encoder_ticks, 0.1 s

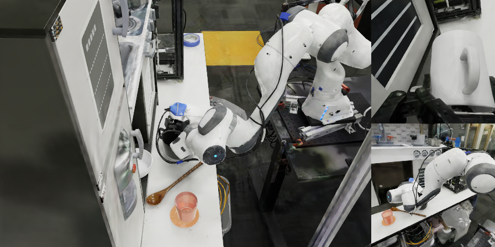R joints 39 45 -10 -87 -54 96 -29, 643 127 140, 21 -89 -40, -94 -8 -32, 68. Camera 741 1086 1069, -9 -71 -70, -99 13 0
2494,2558,1937,1058,1429,3145,1717,68

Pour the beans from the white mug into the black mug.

2522,2641,1923,1138,1405,3067,1693,28
